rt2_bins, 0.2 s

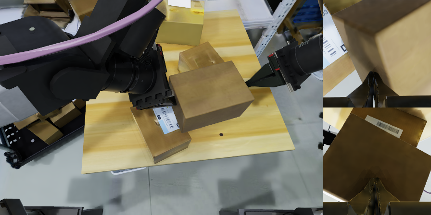R 291 -184 192, 16 50 -85, -79 -46 -42, 0. L 248 -19 197, 39 -51 -77, 0 -83 55, 0. Camera 57 -1 548, 44 1 -90, 1 -100 0

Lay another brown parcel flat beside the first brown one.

0 134 108 125 128 126 135 255 128 107 126 129 128 138 255
